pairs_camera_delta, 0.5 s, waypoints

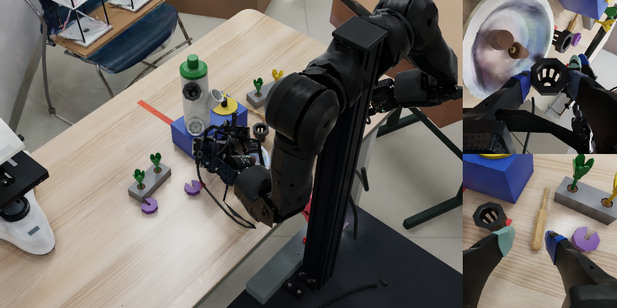R 134 -103 1524, -75 7 65, 45 -67 59, 36. L 33 -17 1421, 35 -9 93, 6 -99 -12, 40. Camera 1126, 0 -67 -74

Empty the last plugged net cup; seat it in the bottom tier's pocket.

R: position x=-8 y=-3 z=-36 rotation rx=-1.1 ry=-9.7 rz=-17.8 grip=+15 | L: position x=-29 y=-13 z=-18 rotation rx=+9.2 ry=-17.2 rz=+11.2 grip=-40
